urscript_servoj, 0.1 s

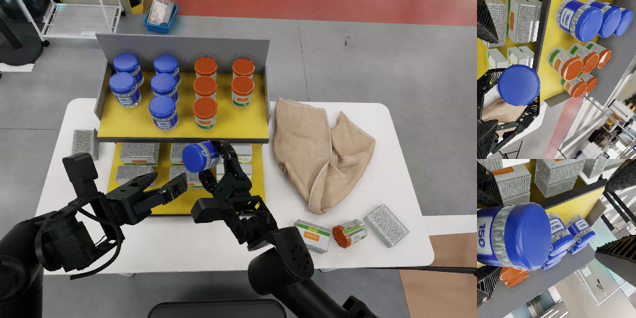R joints -7 -19 44 -123 45 36 14, 500 34 204, 86 46 -22, 44 -43 79, 68. L joints 3 22 12 -140 103 64 43, 414 98 259, 69 -56 -45, -26 -78 57, 92. Camera 149 -2 866, 44 -6 -89, -2 -100 6
servoj([-0.1181, -0.3379, 0.7667, -2.1384, 0.7879, 0.6262, 0.2513]) # right
rq_move(71) # right
servoj([0.0544, 0.3872, 0.2169, -2.4370, 1.7952, 1.1188, 0.7568]) # left
rq_move(6) # left

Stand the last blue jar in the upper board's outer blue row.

servoj([-0.1123, -0.3346, 0.7855, -2.1299, 0.7712, 0.6132, 0.1952]) # right
rq_move(179) # right
servoj([0.0549, 0.3872, 0.2166, -2.4374, 1.7947, 1.1188, 0.7560]) # left
rq_move(7) # left
